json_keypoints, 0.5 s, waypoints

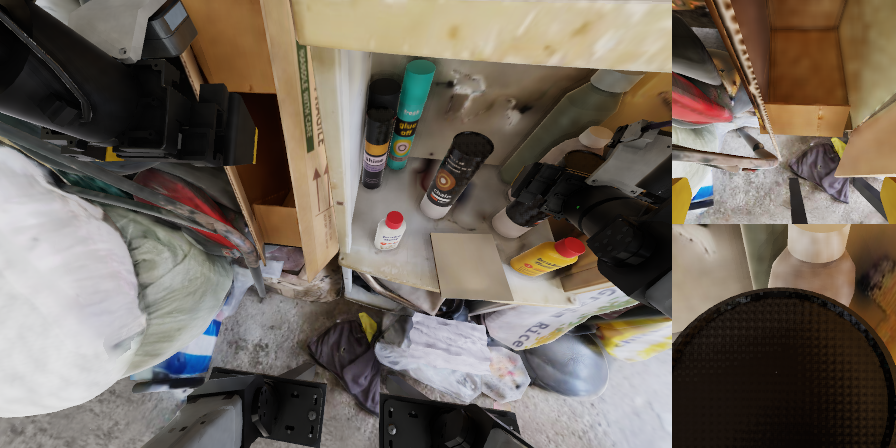R 377 -327 151, 81 -30 -50, -36 -93 -1, 93. L 271 189 302, 47 -1 -88, 0 -100 1, 93. Camera 108 12 454, 48 10 -87, 11 -99 -6
{"right": {"points": [280.2, -290.8, 211.9, 397.3, -274.4, 151.8, 357.1, -380.0, 151.0]}, "left": {"points": [214.6, 190.5, 408.6, 270.5, 132.8, 303.1, 270.5, 245.8, 301.8]}}

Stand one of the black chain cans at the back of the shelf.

{"right": {"points": [286.4, -292.1, 221.7, 402.4, -286.0, 165.3, 368.2, -374.7, 165.4]}}
